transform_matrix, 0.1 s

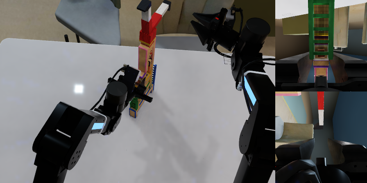R 598 -215 441, 69 73 0, -1 0 100, 31. L 525 -44 229, 82 -50 -28, 52 85 0, 31. Camera 6 -11 1023, 50 -2 -86, -4 -100 1
right matrix: -0.726 -0.006 0.688 0.598 0.688 0.000 0.726 -0.215 -0.005 1.000 0.004 0.441; gripper: 0.031
left matrix: -0.243 0.523 0.817 0.525 0.149 0.852 -0.501 -0.044 -0.959 0.000 -0.285 0.229; gripper: 0.031

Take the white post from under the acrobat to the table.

right matrix: -0.725 -0.006 0.688 0.598 0.688 0.000 0.725 -0.215 -0.005 1.000 0.004 0.441; gripper: 0.032
left matrix: -0.251 0.524 0.814 0.517 0.158 0.852 -0.500 -0.039 -0.955 0.004 -0.296 0.228; gripper: 0.000
